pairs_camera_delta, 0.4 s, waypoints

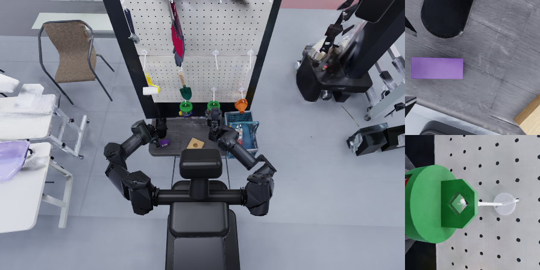R 68 -152 1399, 1 -67 74, 100 1 0, 62. L -313 47 1558, 20 38 90, 38 82 -43, 70. Camera 1480, 0 -46 -89

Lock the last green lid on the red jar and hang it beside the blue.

R: position x=-1 y=+1 z=+3 rotation rx=-0.1 ry=+0.1 rz=-0.1 grip=-33 | L: position x=+0 y=+0 z=+0 grip=-1
